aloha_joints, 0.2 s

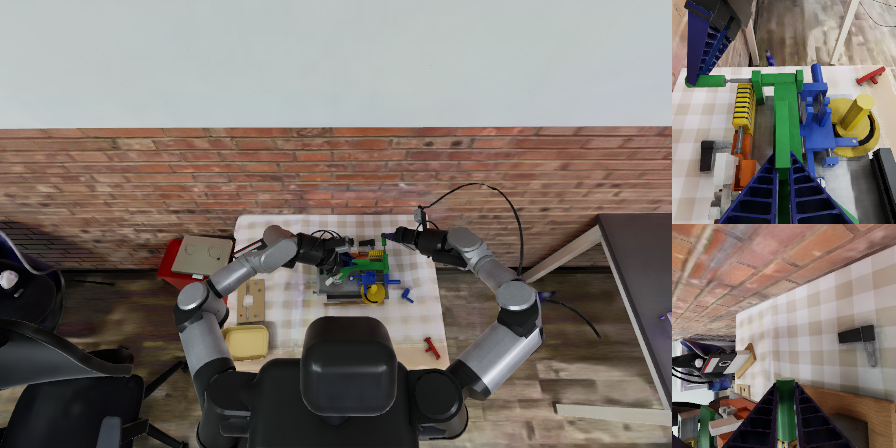R joints 96 -147 -78 -79 -2 -32 61, 520 -179 211, 47 68 -56, 1 -65 -76, 15. L joints -65 45 -51 -88 -75 -52 -42, 413 -69 238, 1 -82 -57, -100 -1 0, 10. Camera 25 -4 1296, 45 0 -89, -1 -100 0
[-1.130, 0.782, -0.885, -1.535, -1.314, -0.914, -0.736, 0.10, 1.669, -2.568, -1.368, -1.371, -0.036, -0.550, 1.062, 0.14]

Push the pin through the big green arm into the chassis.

[-1.130, 0.782, -0.885, -1.535, -1.314, -0.914, -0.736, 0.00, 1.672, -2.540, -1.370, -1.417, -0.035, -0.529, 1.053, 0.00]
